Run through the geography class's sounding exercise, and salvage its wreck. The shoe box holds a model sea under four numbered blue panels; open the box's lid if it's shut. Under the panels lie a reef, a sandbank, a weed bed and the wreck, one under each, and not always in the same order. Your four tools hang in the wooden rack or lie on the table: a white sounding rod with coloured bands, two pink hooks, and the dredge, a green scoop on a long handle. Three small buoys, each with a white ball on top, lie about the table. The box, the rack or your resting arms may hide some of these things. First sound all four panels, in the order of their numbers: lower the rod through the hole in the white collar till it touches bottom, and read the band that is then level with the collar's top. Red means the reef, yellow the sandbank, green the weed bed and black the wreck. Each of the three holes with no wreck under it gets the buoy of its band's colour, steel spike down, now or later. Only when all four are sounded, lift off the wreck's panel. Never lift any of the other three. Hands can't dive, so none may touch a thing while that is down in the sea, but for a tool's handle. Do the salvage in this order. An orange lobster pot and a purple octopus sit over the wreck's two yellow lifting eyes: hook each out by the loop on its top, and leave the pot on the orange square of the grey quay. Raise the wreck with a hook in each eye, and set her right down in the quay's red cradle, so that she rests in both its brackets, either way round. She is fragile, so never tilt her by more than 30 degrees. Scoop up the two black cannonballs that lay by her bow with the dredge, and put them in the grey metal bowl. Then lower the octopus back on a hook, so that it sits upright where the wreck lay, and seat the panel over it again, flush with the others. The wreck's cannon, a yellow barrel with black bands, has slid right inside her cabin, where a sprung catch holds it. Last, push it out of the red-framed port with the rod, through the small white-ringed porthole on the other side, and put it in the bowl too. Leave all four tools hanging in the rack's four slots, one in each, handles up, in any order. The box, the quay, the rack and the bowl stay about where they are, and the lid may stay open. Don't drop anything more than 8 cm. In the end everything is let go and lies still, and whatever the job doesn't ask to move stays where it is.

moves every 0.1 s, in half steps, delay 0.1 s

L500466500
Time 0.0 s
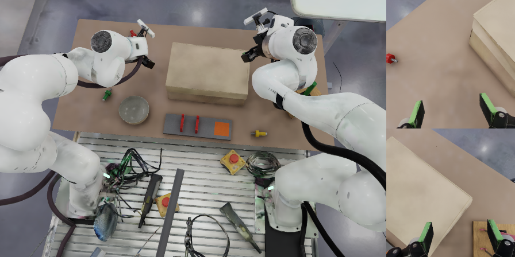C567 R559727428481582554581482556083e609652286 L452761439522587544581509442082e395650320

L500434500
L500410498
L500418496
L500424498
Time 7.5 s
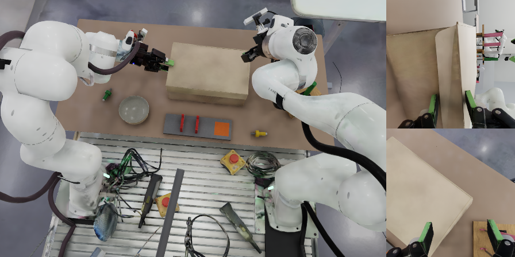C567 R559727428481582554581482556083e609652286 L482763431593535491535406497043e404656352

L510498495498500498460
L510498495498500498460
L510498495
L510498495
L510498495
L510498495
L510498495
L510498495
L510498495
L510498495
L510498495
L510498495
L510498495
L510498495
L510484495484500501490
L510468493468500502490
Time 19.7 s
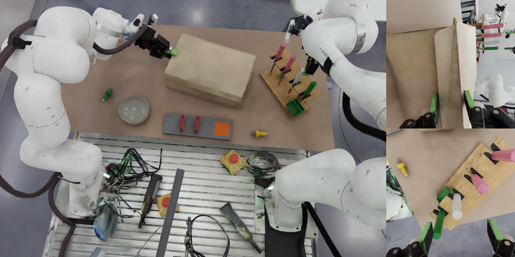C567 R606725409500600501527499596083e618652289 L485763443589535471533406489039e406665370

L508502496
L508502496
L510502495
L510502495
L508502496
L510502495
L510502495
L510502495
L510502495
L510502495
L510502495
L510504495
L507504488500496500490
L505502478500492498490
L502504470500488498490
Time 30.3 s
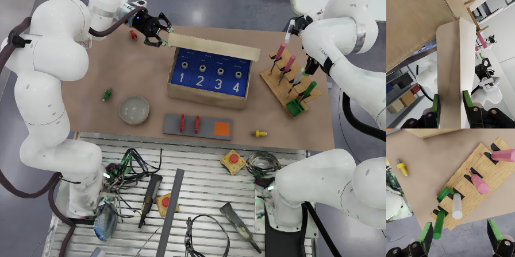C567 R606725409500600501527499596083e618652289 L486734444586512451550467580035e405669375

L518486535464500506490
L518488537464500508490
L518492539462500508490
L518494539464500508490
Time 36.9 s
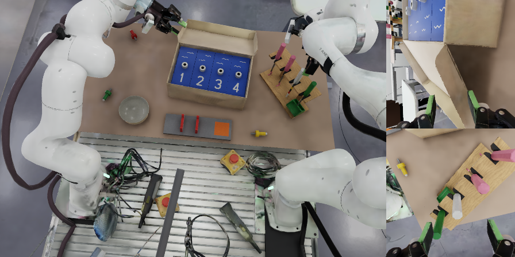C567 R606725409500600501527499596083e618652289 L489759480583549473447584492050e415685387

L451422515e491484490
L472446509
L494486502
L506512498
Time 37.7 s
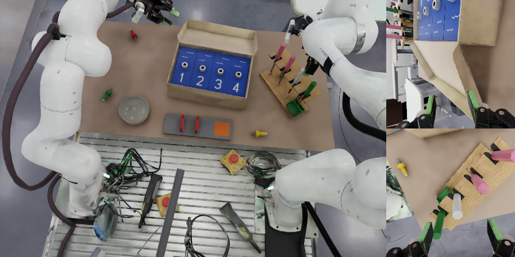C567 R606725409500600501527499596083e618652289 L484751481582550473447584492050e414683387

hold
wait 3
R498520498500500500488
R498540496500500500488
R498552498500500500478
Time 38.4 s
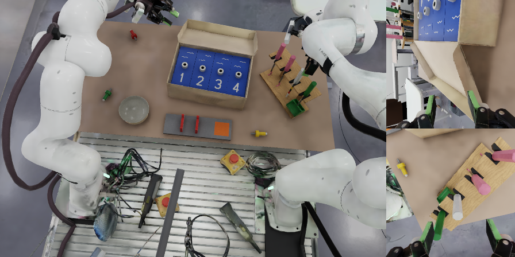C567 R606728409500600500527500596070e618652289 L484751481583549473447584491050e414683387

R500542500500500500487
R500530500500500500488
R500518500
R500516500500500500485
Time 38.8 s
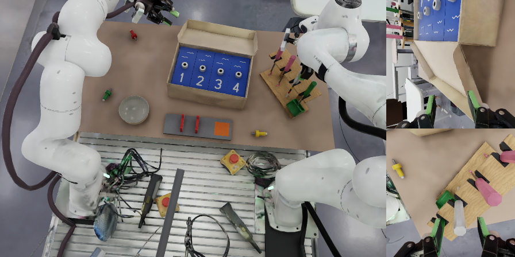C567 R605735408500600501526499596058e618652289 L484751481583549473447584491050e414683387

R502514500500500500485
R502518500500500500488
R502518502
R500516502
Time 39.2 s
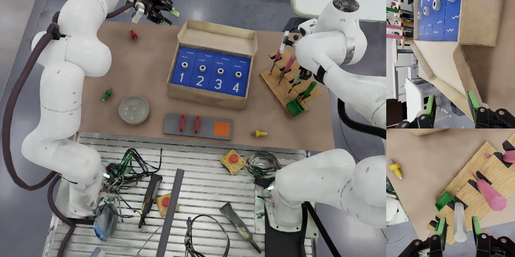C567 R605738408500600501526499596042e618652290 L484751481583549473447584491050e414683387

R500516502
R502512500
R502506500
hold
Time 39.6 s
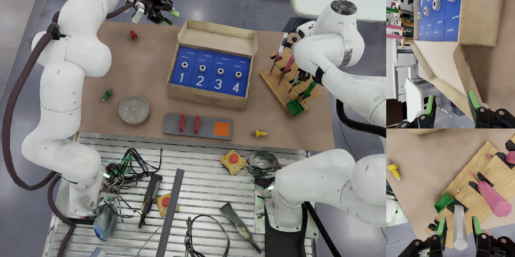C567 R605740408500600501526499596042e617651290 L484751481583549473447584491050e414683387

hold
hold
R500502500500500500460
R500502500500500500460
R500502500500500500461
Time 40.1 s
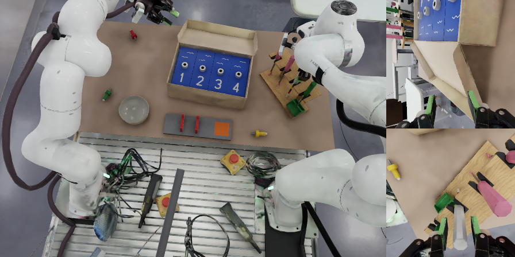C567 R605740408500600501526499596029e617651290 L484751481583549473447584491050e414683387

R500500500500500500471
R500500500500500500481
R500500500500500500482
R500500500500500500482
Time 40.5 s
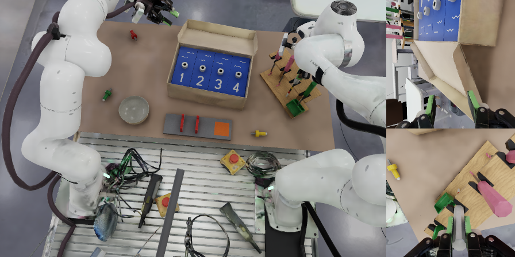C567 R605740408500600501526499596019e617651290 L484751481583549473447584491050e414683387

R500500500500500500482
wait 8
R500488500
R498478500
R481478489
R465486478
R454496472
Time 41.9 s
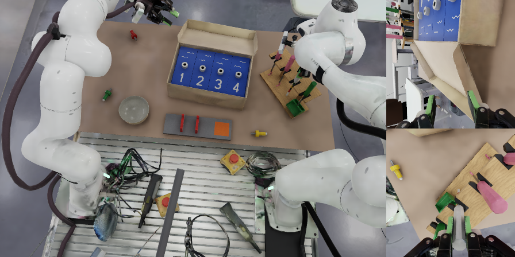C567 R602737407500600501526499596019e617652289 L484751481583549473447584491050e414683387

R456498472
R463478476
R465458478
R479424487
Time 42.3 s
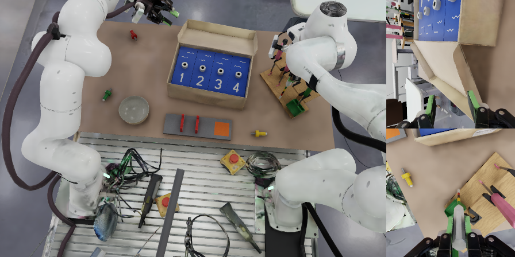C567 R593731402500600501526499596019e618653285 L484751481583549473447584491050e414683387

R494408492
R502438498
R500480496
R498510498
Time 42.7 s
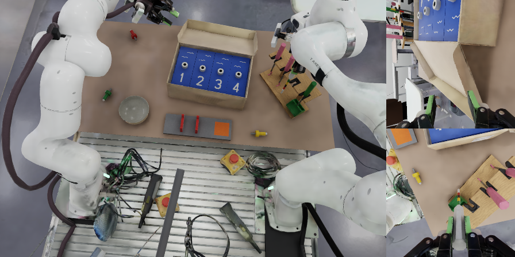C567 R593721402500600500526500596018e618654284 L484751481583549473447584491050e414683387

hold
hold
hold
hold
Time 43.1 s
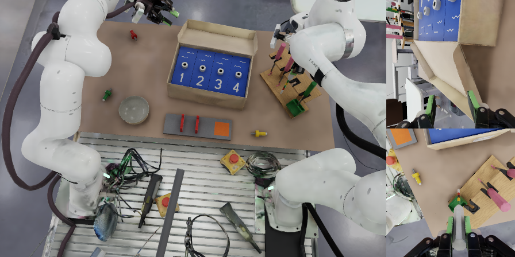C567 R593722402500600501526499596018e618654284 L484751481583549473447584491050e414683387

hold
hold
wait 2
R494496506500498500490e498496508
R481484521500492500490e493490524
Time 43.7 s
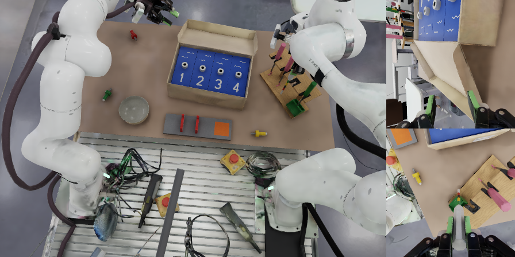C567 R593722402500600501526499597018e618653286 L484751481583549473447584491050e414683387

R458470544500482498490e483480551
R431460566500474496490e468472578
R402454577500468494490e455472596
R378454582500462496490e444476607
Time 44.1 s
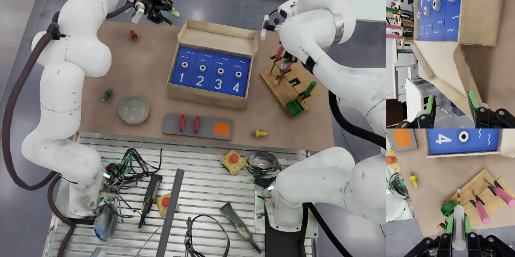C567 R576713416503600503504497600018e611649301 L484751481583549473447584491050e414683387

R354460582498458496490e434484616
R334470579498454498490e422494620
R315482566498450498490e414506617
R308494550496450500490e411518607
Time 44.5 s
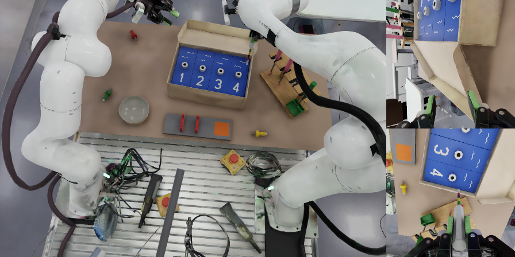C567 R545708429504600504473497596018e599649319 L484751481583549473447584491050e414683387

R313504532496452502490e411528597
R325514519494456504490e416536584
R344518504494462504490e423538568
R370520495494468502490e433538554
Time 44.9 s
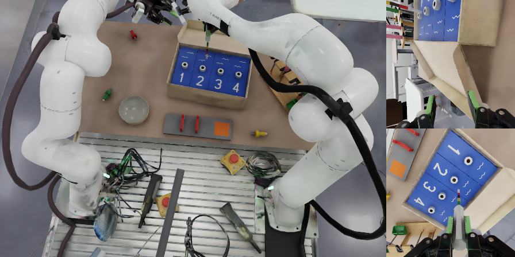C567 R508711432501600502444499583018e583654336 L484751481583549473447584491050e414683387

R406516497496476504490e452530539
R450510499498486502490e473518521
R482502499e490506507
hold
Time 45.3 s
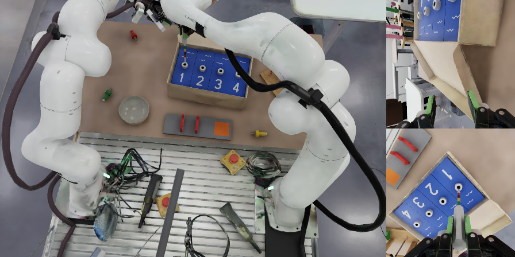C567 R495713431500600501434500575018e575659342 L484751481583549473447584491050e414683387

R502502504
R500504502
hold
hold
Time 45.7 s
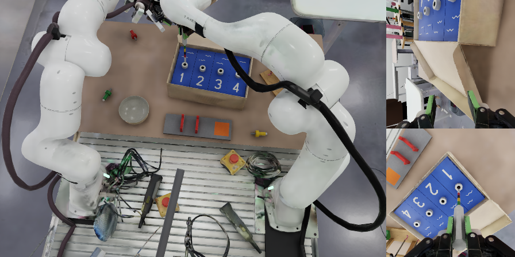C567 R495713431500600501434500575018e575659342 L484751481583549473447584491050e414683387

hold
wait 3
R500506502498500502490
R500512502
R500510502
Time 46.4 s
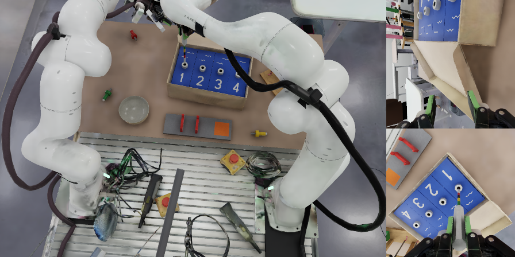C567 R495714432499600500434500575018e575659342 L484751481583549473447584491050e414683387

R498510500
R498510500
R500510500
R500512500
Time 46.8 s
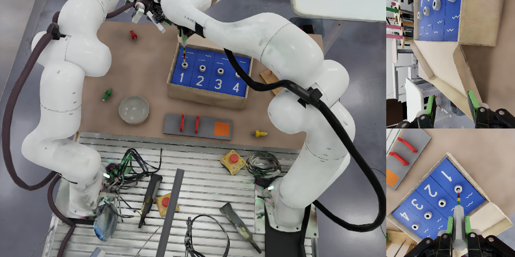C567 R495717432499600499434500575018e575659343 L484751481583549473447584491050e414683387

R502512500
R502516500
R502514500
R502512500
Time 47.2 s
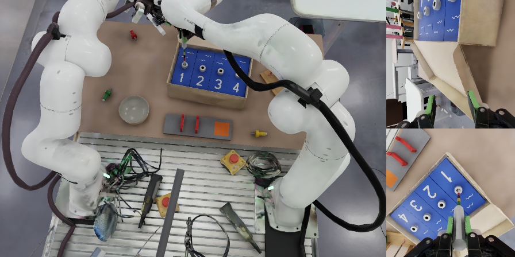C567 R495719432499600499434500575018e575659343 L484751481583549473447584491050e414683387

R502514500
R502510500
R502510498
R502510498
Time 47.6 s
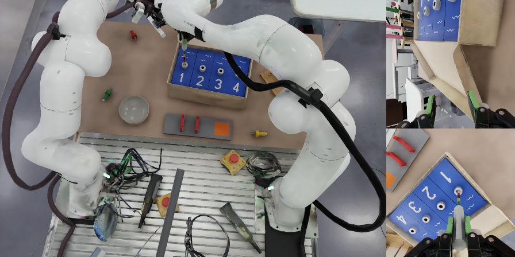C567 R495722432499600499434500575018e575659342 L484751481583549473447584491050e414683387

R502514500
R500516500
R500514500
R502514500
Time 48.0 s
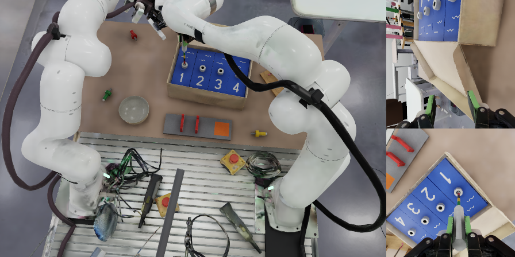C567 R495725432499600499434500575018e575658342 L484751481583549473447584491050e414683387

R502510500
R502510500
R502512500
R502514500
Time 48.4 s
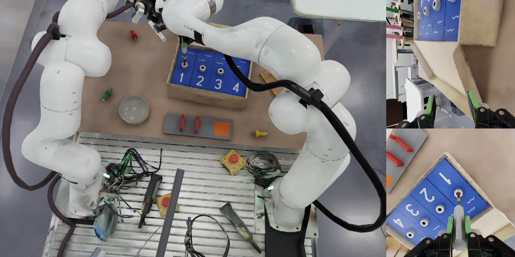C567 R495727432499600499434500575018e575658342 L484751481583549473447584491050e414683387

R502514500
R502514498
R502514498
R502516500
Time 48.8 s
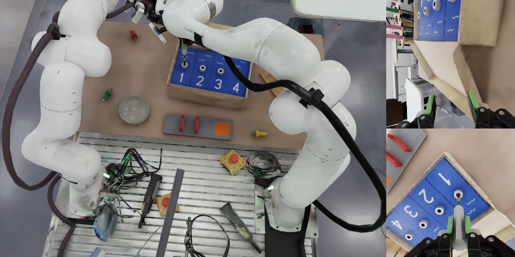C567 R495729432499600500434499575018e575658342 L484751481583549473447584491050e414683387

R500500500
hold
hold
hold
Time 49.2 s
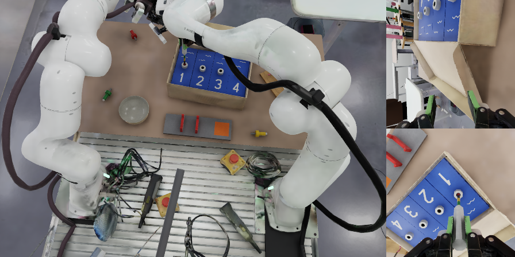C567 R495729432499600500434499575018e575658342 L484751481583549473447584491050e414683387

hold
R500462500
R502424500
R512406497
R522422495
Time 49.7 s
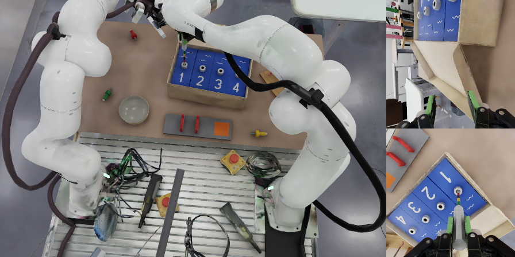C567 R495716432499600500434499575018e576658342 L484751481583549473447584491050e414683387

R534464494
R544488492
R550506489
R546504492
